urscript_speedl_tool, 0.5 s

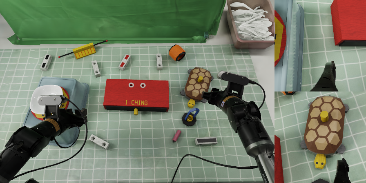R 277 653 315, 9 78 62, 97 7 -23, 42. L -220 658 256, 24 72 65, 97 -23 -10, 51. Camera 848, -1 89 45, 100 2 0

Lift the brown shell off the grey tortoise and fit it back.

speedl(in_tool([0.036, -0.029, 0.096, -0.09, -0.19, 0.08]), a=5) # right
rq_move(147) # right
speedl(in_tool([0.010, 0.076, 0.071, 0.07, -0.24, 0.01]), a=5) # left
rq_move(153) # left
